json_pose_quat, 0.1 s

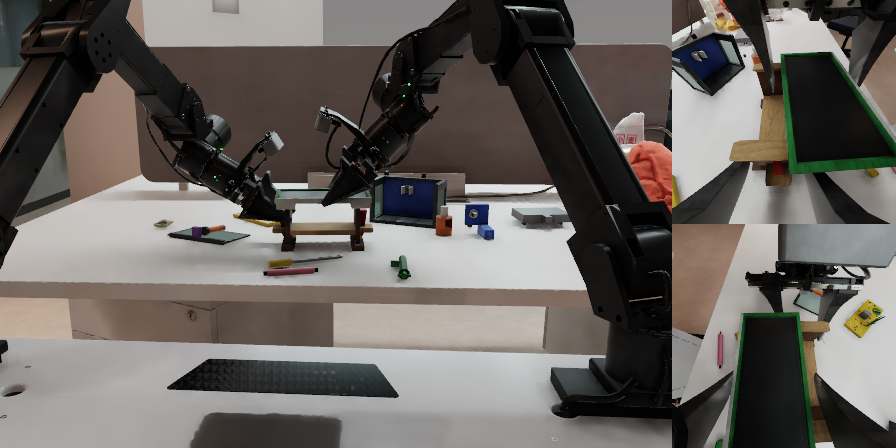R 440 -5 96, -2 71 -71, 100 4 1, 87. L 475 72 56, 6 -85 -52, -100 -5 -4, 56. Camera -474 -85 264, 97 8 -23, 8 -100 0
{"right": {"position": [0.440, -0.005, 0.096], "rotation": [0.272, -0.639, -0.667, -0.268], "gripper": 0.087}, "left": {"position": [0.475, 0.072, 0.056], "rotation": [0.326, 0.623, -0.609, 0.367], "gripper": 0.056}}

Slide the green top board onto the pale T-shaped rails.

{"right": {"position": [0.420, 0.003, 0.095], "rotation": [0.286, -0.634, -0.669, -0.264], "gripper": 0.086}, "left": {"position": [0.472, 0.068, 0.057], "rotation": [0.341, 0.622, -0.603, 0.364], "gripper": 0.015}}
